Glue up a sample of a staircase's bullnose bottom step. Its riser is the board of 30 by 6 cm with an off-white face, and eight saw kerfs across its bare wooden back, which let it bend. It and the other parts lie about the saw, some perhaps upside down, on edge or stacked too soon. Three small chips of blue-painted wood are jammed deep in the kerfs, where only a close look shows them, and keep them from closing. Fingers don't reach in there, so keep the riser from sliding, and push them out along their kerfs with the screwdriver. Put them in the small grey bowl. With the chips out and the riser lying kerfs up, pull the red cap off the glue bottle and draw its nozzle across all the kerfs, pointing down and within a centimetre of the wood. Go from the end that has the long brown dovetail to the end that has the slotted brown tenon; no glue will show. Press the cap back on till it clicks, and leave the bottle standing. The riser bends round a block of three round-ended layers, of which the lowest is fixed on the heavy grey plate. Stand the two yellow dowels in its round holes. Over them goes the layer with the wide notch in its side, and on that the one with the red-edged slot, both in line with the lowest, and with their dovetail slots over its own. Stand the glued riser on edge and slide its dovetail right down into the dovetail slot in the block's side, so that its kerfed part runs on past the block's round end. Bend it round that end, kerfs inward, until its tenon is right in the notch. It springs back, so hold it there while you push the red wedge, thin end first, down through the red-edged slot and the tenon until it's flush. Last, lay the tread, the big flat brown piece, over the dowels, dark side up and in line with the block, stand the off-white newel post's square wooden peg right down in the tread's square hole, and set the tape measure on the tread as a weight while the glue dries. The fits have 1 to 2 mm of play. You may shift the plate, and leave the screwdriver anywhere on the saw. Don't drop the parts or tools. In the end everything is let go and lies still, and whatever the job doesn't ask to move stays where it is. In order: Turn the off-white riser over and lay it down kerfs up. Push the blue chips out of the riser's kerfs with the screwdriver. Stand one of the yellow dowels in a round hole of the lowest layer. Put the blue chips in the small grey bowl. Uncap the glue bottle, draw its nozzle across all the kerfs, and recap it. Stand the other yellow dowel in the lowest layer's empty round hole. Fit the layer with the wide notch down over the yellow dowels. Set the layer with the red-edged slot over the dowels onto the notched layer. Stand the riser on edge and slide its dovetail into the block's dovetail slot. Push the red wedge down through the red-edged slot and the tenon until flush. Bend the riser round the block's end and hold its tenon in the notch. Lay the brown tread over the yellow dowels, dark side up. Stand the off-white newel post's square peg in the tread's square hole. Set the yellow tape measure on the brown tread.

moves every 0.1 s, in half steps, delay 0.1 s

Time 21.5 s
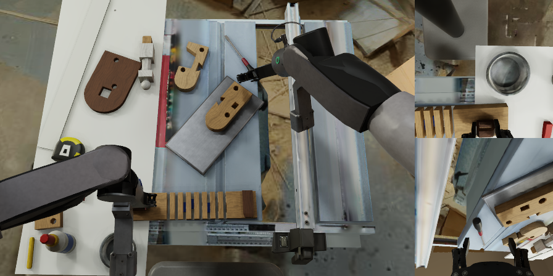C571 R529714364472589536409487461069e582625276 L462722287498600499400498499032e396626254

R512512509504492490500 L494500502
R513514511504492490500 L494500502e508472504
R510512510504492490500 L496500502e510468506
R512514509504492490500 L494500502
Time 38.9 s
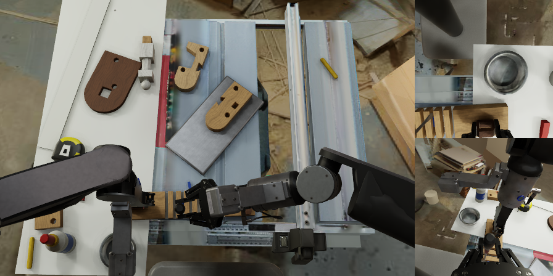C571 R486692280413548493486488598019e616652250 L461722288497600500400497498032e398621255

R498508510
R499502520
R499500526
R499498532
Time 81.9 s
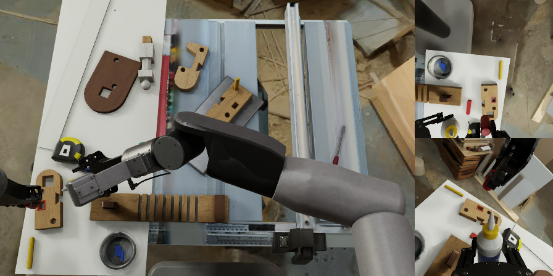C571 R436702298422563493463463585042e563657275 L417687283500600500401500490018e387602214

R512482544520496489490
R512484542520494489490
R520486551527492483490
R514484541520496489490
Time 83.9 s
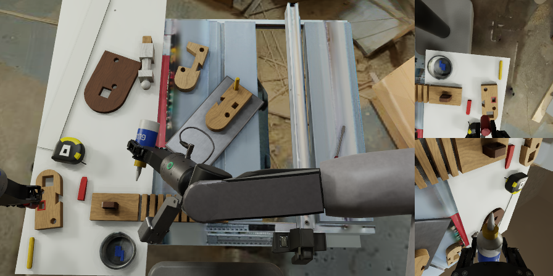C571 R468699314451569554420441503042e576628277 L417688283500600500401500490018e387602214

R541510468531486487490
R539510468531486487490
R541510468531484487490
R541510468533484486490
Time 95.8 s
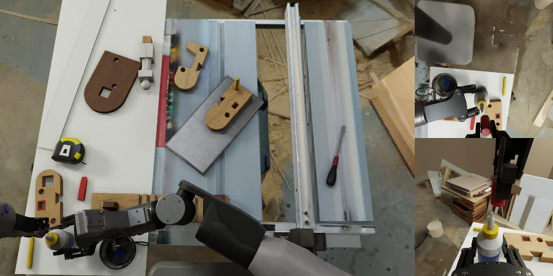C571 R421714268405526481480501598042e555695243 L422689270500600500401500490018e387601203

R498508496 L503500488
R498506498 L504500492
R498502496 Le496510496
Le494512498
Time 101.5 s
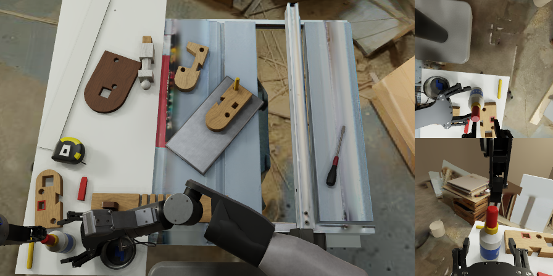C571 R427711268405526481480501598069e562694245 L416692267497600504401497489031e387603197

R555470526510504500500 L451538474506500500500e500536448
R557476531514508499500 L465546474504502500500e498538456
R560478541520514501500 L481554473502504496500
R564484543520514501500 L485558471500506494500
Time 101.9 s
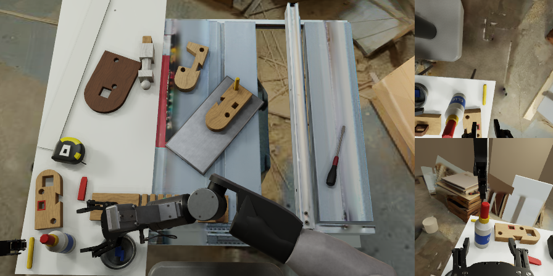C571 R438706274405528488485492599069e573692246 L406701263495600508401496490031e388608187

R541488526512508501500 L491538478
R541488530512510499500 L497542484498502496500
R552484536516514501500 L499556486500506498500
R564484543520516501500 L503568480498508496500
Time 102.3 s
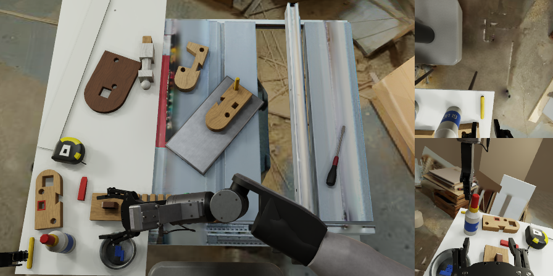C571 R448704280404529498493482598069e582691244 L404710259497600508400498494031e387612185

R543490526512508499500 L505544484498504496500e497496512
R541490528512508499500 L504516492e500488510
R552484536518512501500e537496476 L498502496
R564484543520516501500e545494470
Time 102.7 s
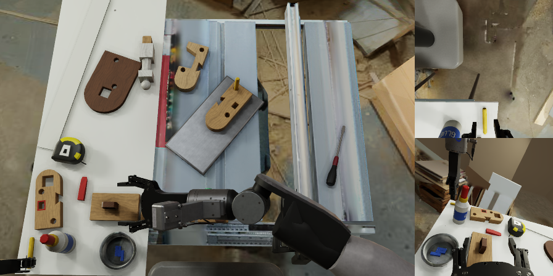C571 R458702287405528509500471596069e591689241 L404718257500600507400500496031e386612187

R543490526512510499500
R541490526512510499500
R552484536516512501500
R564486541518514499500
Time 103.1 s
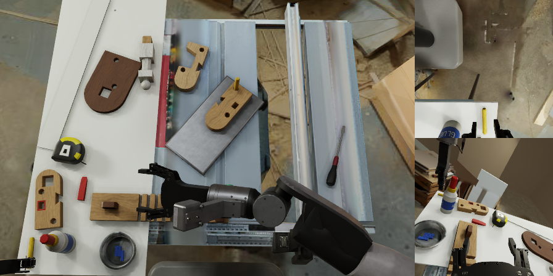C571 R468700293406527520508460592069e598688237 L404718257499600507400500496031e386612187

R543490528512510499500
R541488526514510499500
R554486536518512501500 Le502488506
R564486541520514501500 Le502488506
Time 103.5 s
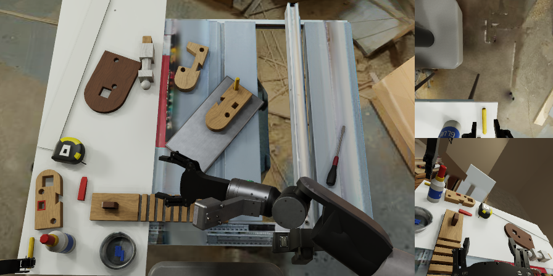C571 R477698299408524530515451586069e604685233 L404718257500600507400500496031e386612187

R543492528512510499500
R541490526512510499500e515496479
R554484534518512499500e519492473
R564486541518514499500
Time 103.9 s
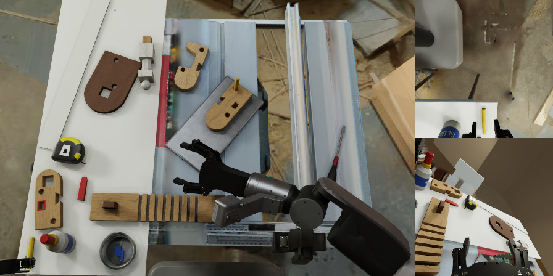C571 R487696306411521540521441578069e609683229 L404718257499600507400500496031e387610188

R541490526512510499500
R543490528512510499500
R554486534516512501500
R566486543520514499500
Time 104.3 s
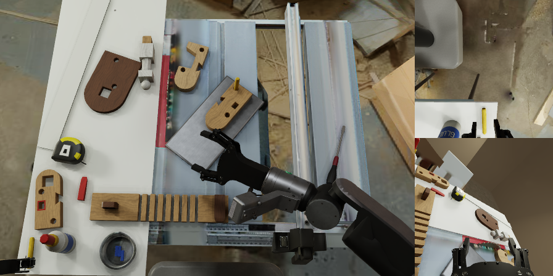C571 R497693312414516548527433569069e613680225 L404718257499600507400500496031e387610188

R543494528512510499500
R545492528512510499500
R554486534518512499500
R566488543520516499500
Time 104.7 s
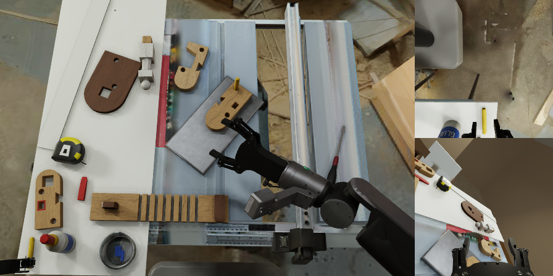C571 R507691318418510556531426559069e616678223 L404718257499600507400500496031e387610188

R543494528512510499500
R543494528510510500500
R556484536516512501500 Le502490506
R564488539518514499500 Le502490506
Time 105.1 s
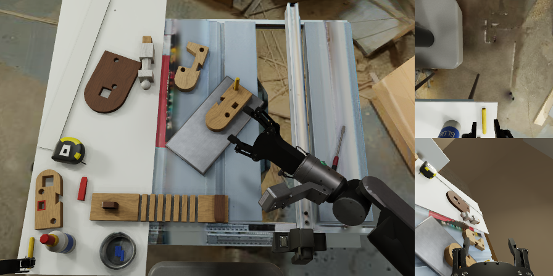C571 R517689325423504564536420548069e618676221 L404718257499600507400500496031e387610188

R545494528512510499500e498506490
R535494524510508500500e496508492
R533490523510508502500
R533490521510508502500
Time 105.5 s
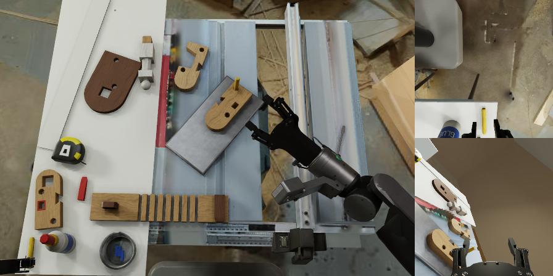C571 R526688330427498569538416538069e619676219 L404718257499600507400500496031e387609188

R527494517508506500500
R523496515506504500500
R519494513506504500500
R517492511504504500500
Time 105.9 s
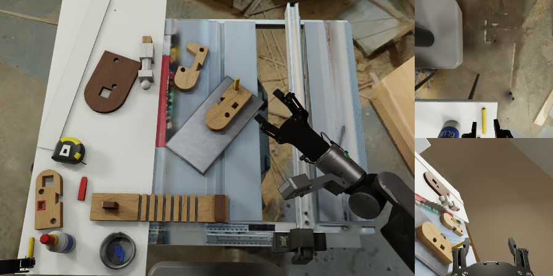C571 R531687333430495571539414532069e619676219 L404718257499600507400500496031e387609188

R514492509504504500500
R515492511
R515494511504502500500
R512494509
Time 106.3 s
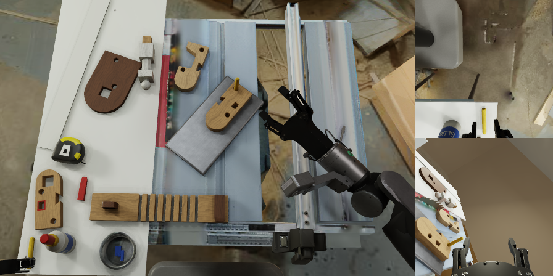C571 R533687334431493572539413530069e619676219 L404718257499600507400500496031e387609188

R508494506
R504494504
R502494504
R502494504
R502494502
R502494502
R502494502
R502494502
R502494502
R500496502
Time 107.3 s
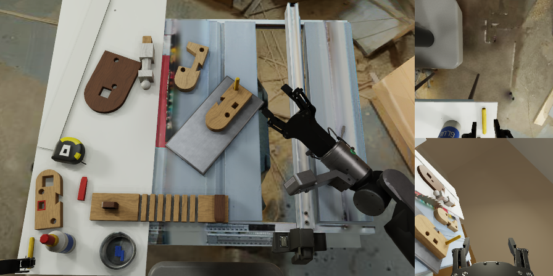C571 R534686335432493573540413529069e619676219 L404718257499600507400500496031e387609189

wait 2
L502518500500500500495
L502530502500500500495
L502534498
L500528498
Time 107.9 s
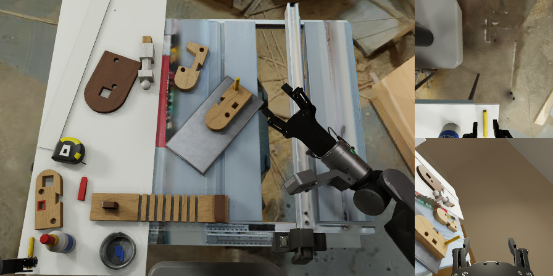C571 R534686335432492572540413528069e619676219 L404721257499600508400500497028e386610190

L500520498
L498516500
L498514500
L498516498
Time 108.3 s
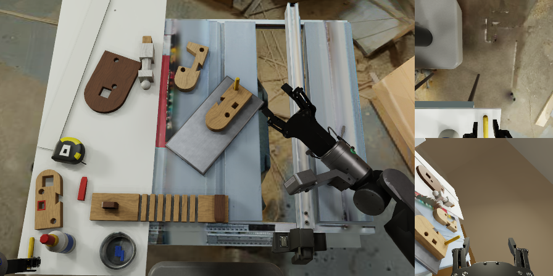C571 R534686335432492572540413528069e619676219 L404725257499600507400500496027e385612192

L498516498
L500516500
L500512500
L498506500
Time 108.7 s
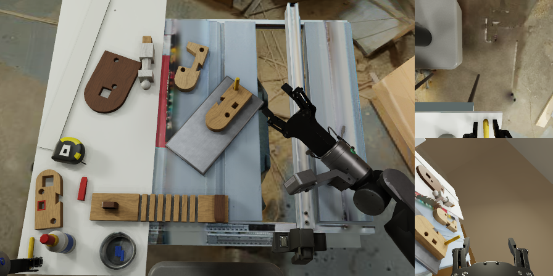C571 R534686335432492573540413528069e619676219 L405728257499600507400500496027e384613194

hold
hold
hold
L500502498500500500473
L500502498500500500473
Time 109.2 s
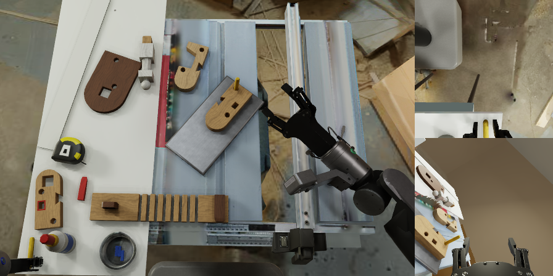C571 R534686335432492573540413528069e619676219 L404728257499600507400500496022e384613194

L500500498500500500485
L500500500500500500492
L500500500500500500492
L502500500500500500492
L502502500
hold
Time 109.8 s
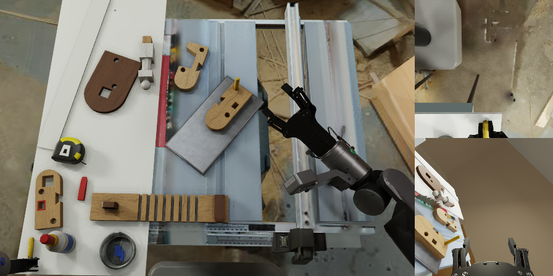C571 R534686335432492573540413528069e619676219 L404728257499600507400499496009e384613194

L502504498
L500504498
L502474500
L502442500500498496492
L501434514501486488492
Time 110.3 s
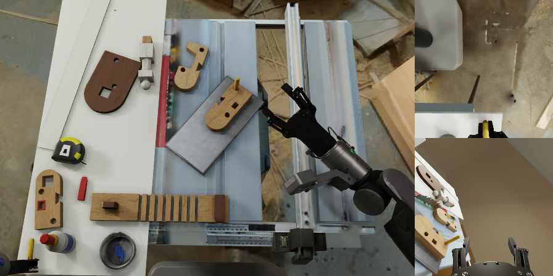C571 R534686335432492573540413528069e619676219 L405725257500600506400501496009e385613193

L501446524499476480492
L499456528499472476492
L499462528501472476492
L497464526501472476492
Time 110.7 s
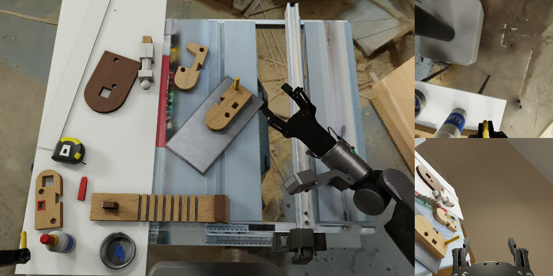C571 R534686335432492573540413528069e619676219 L407715260515599506403516479009e386610189

L499464526499470476492
L499464524499470476492
L499466522497472476492
L499466522497472476492
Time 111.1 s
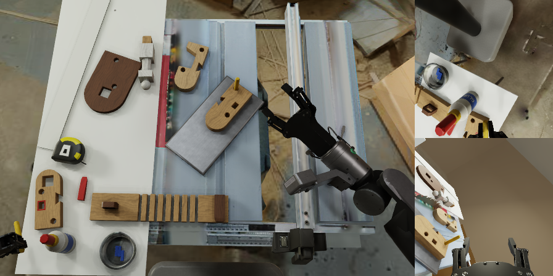C571 R534686335432492573540413528069e619676219 L408707265532594510415534459009e387609189

L499468520499472478492
L505470522497472476492
L513472525495472474492
L530482535491476474492
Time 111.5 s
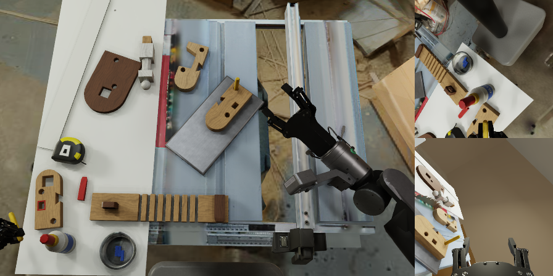C571 R534686335432492573540413528069e619676219 L410700270547587517433547443009e387607191

L544490540489478474492
L554500542489484476492
L556504540487486479492
L558504537489488480492
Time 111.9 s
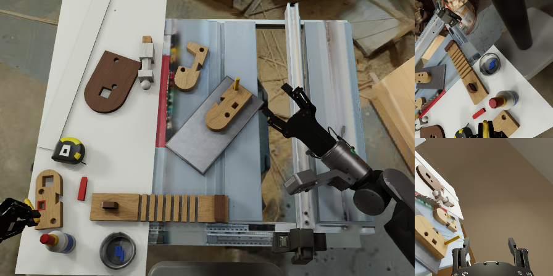C571 R534686335432492573540413528069e619676219 L419698279559578519452553430009e385608198

L558506537489492482492
L562508537489492482492
L562508541489492480492
L541504526493494488492
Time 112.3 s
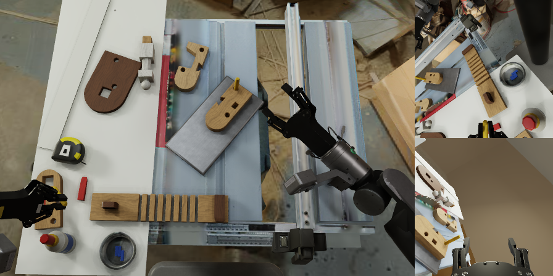C571 R534686335432492573540413528069e619676219 L431699287568571517465552422009e382616205

L541504528493494488492
L554504536491492482492
L564504541491492480492
L541502526493494488492
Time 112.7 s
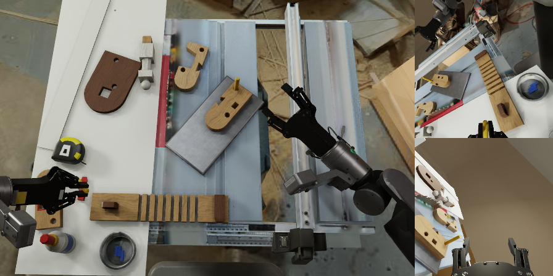C571 R534686335432492573540413528069e619676219 L441700293574565517475550417009e380626209

L543500528493494486492
L552502538491492482492
L564502543491490480492
L543498530495494486492
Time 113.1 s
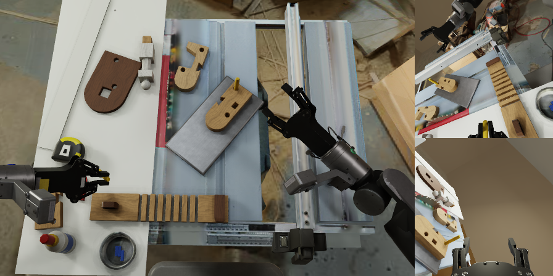C571 R534686335432492573540413528069e619676219 L451702299579558517485546413009e380637214

L543498530495494486492
L552500540491492484492
L564500541489492480492
L541498528493494486492
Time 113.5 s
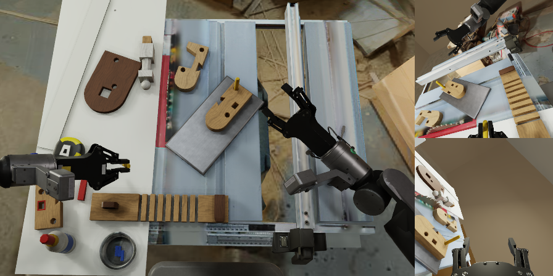C571 R534686335432492573540413528069e619676219 L461702306584551518495542409009e383648219

L541500528493494486492
L552502538491490484492
L564504541489490480492
L543500528493494486492
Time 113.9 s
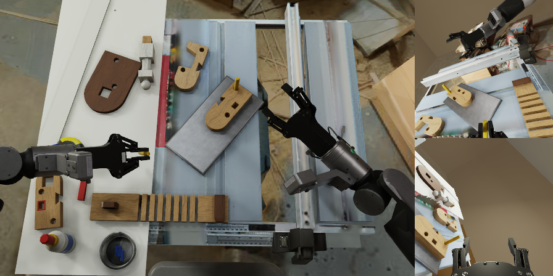C571 R534686335432492573540413528069e619676219 L471703313588543521504536407009e386657224

L541500530493494488492
L552502538491492484492
L564502541489492480492
L541502528493494486492
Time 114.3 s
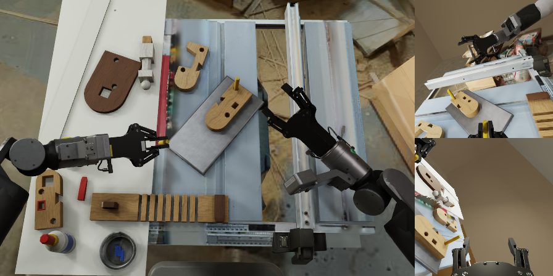C571 R534686335432492573540413528069e619676219 L481704319591535523513529405009e392666230

L541500528493494486492e531538517
L552502538491492484492e541546522
L564504541489490480492
L541502528493492488492
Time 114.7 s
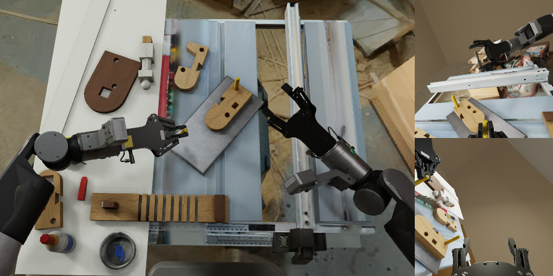C571 R534686335432492573540413528069e619676219 L491705326593526526521521405009e399674235

L541500526493494488492
L552502538491492484492
L560504539489492480492
L541502528493494486492
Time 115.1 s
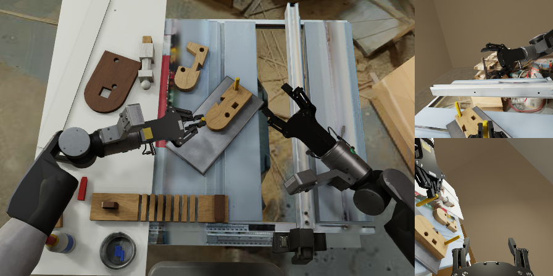C571 R534686335432492573540413528069e619676219 L499705332594519529527514405009e406679238

L500500500500500500492
L500500500500500500492
L498500502
L494498502
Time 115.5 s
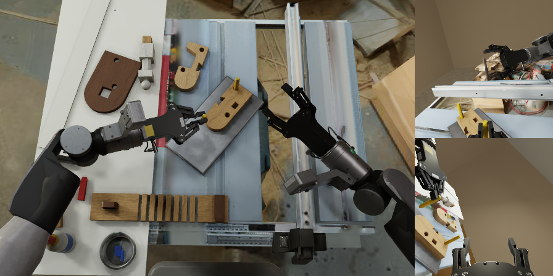C571 R534686335432492573540413528069e619676219 L500705334593518531529514405009e407679239

L494498500
hold
hold
Le484476511
Le471452523
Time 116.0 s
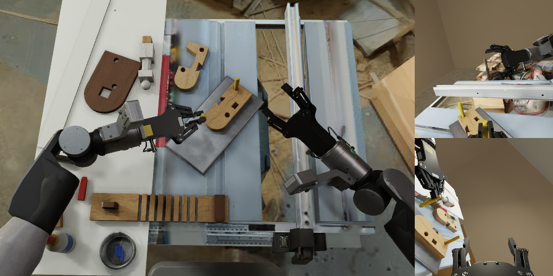C571 R534686335432492573540413528069e619676219 L499705334593517531529513405009e406678240

Le469440531
Le476438535
Le482436537
Le486434537
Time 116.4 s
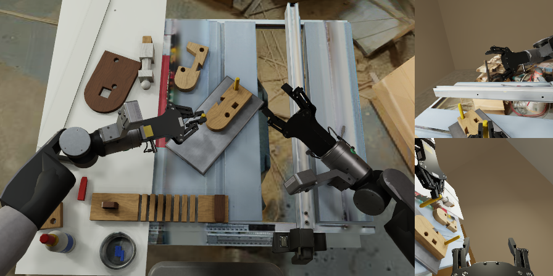C571 R534686335432492573540413528069e619676219 L499704334593517532530513405009e401668245

Le492434538
Le498434540
Le504438538
hold
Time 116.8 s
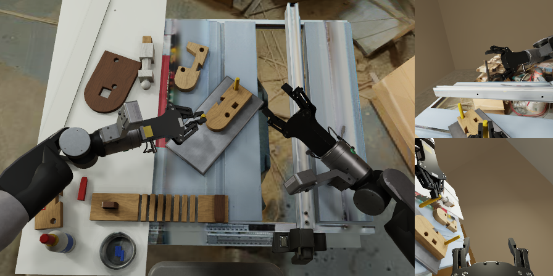C571 R534686335432492573540413528069e619676219 L499704334593517532530513405009e400656252

hold
hold
hold
hold
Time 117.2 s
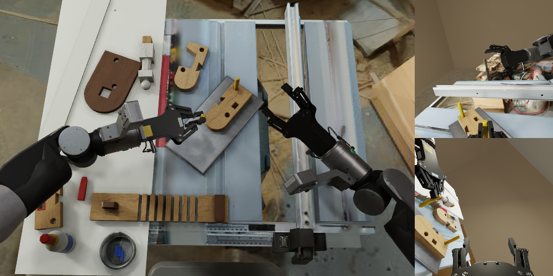C571 R534686335432492573540413528069e619676219 L499705334593518531529513405009e401652255

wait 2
L523502511496500494492
L543504522491500488492
L537506512494502490492
L527508511494500492492
L527506515494500492492
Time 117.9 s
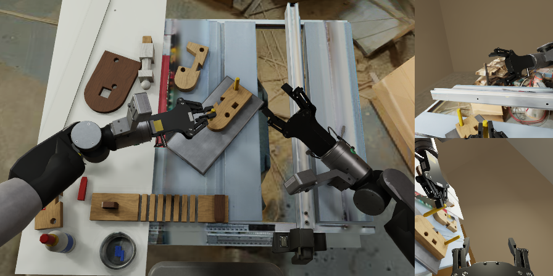C571 R534686335432492573540413528069e619676219 L505705337594513531530508405009e405655259

L531506513494502492492
L525506511496500494492
L518508509496500496492
L514508505
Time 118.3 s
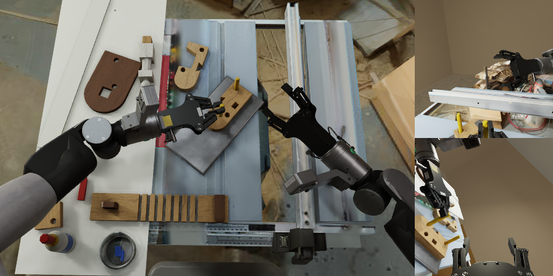C571 R534686335432492573540413528069e619676219 L510705340595510530530503405009e410658261

L512508505496500496492
L510508504
L512508503498500498492
L512506503498500496492
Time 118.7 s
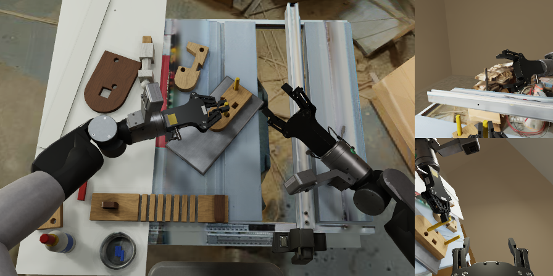C571 R534686335432492573540413528069e619676219 L512706341595508530530501405009e413660263

L508504502
L502504500
hold
hold
